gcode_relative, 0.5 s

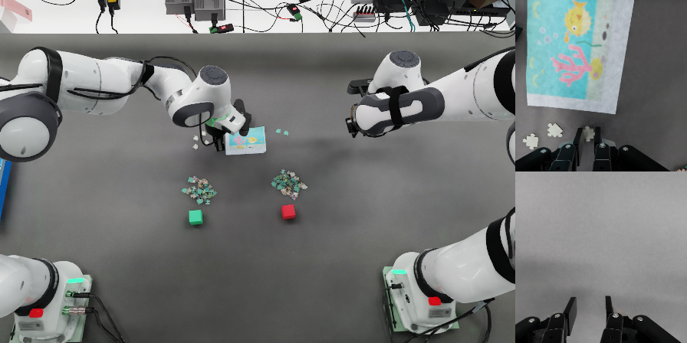R 460 -401 84, 0 0 -100, 13 -99 0, 35. L 454 78 21, -5 7 -100, -98 -19 3, 17. Camera -80 -29 1024, 40 -3 -92, -3 -100 2

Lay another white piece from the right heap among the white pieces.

T1 G91 G1 X0.0 Y0.0 Z0.0 A0.0 B0.0 C0.0 S35.4
T2 G91 G1 X0.2 Y0.2 Z-3.4 A0.0 B0.0 C-0.2 S16.7
